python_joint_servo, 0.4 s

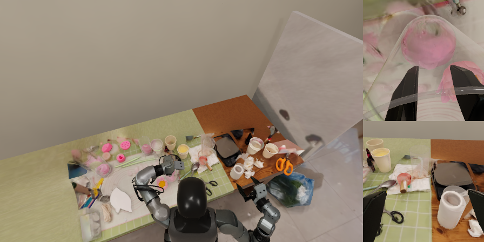R joints 10 -40 -90 -42 53 72 69, 176 -268 236, 87 42 -24, 43 -90 -2, 82. L joints -104 59 -85 -15 -30 74 -65, 270 137 73, -3 1 -100, -99 -15 2, 34. Camera -110 37 1085, 62 3 -78, 4 -100 -1
right.servo_j([0.170, -0.702, -1.578, -0.739, 0.917, 1.264, 1.201])
right.gripper.move(0.082)
left.servo_j([-1.810, 1.022, -1.484, -0.254, -0.529, 1.291, -1.132])
left.gripper.move(0.034)

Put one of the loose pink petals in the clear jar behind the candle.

left.servo_j([-1.875, 1.036, -1.493, -0.255, -0.525, 1.284, -1.182])
left.gripper.move(0.032)
